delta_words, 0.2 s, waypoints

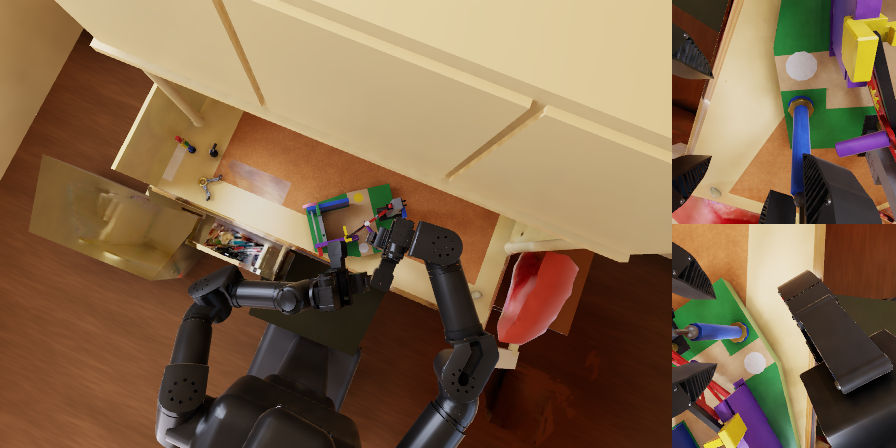R 146 992 54, 0 100 0, -94 0 34, 59. L 130 1038 -42, 63 76 13, 76 -65 9, 70. Camera 1126, 0 99 12, 100 0 0

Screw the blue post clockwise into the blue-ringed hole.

R left 1 away 2 ccw 6 open 1 L tipaway 1 close 1
